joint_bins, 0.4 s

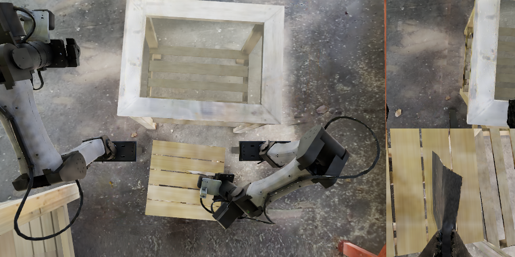R joints 135 82 38 -38 30 51, -103 -86 40, 28 44 -85, 96 -20 21, 8. L joints 12 77 99 -84 6 10, 276 352 315, 48 1 -88, 1 -100 0, 94. Camera 6 9 941, 9 -3 -100, 0 -100 3

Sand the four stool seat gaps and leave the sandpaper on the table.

132 135 133 127 128 133 0 128 128 128 128 128 128 255
